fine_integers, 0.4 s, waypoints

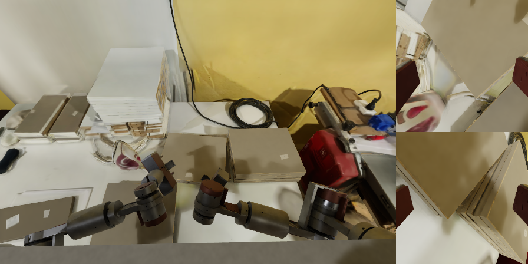R 434 -71 145, 71 -21 -68, 48 -56 68, 83. L 479 146 186, 67 -2 -74, -64 -53 -56, 81. Base. Head 0 50. Camera 58 3 909, 65 0 -76, -2 -100 -1
43366,-7127,14475,22378,10479,8090,8334,47913,14641,18601,-23158,12983,-9109,8057,0,0,0,0,8719

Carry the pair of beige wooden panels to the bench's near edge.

42327,-5785,12695,18865,12427,8653,8400,46646,15223,18324,-18679,14709,-10466,8020,1,0,34,0,8695
